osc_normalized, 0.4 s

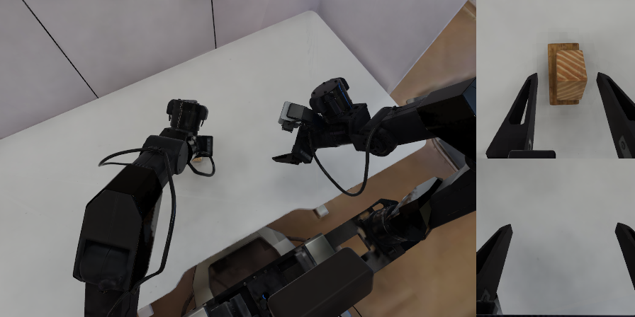R 285 -197 127, 50 45 -74, 67 -74 1, 90. L 412 -20 69, 43 -25 -87, -52 -85 -1, 54. Camera 73 43 754, 33 -19 -92, -49 -87 0

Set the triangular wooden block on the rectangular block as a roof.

[0.000, 0.000, 0.000, 0.000, 0.000, 0.000, -0.88, -0.110, 0.064, 0.275, -0.001, -0.003, 0.002, -0.13]
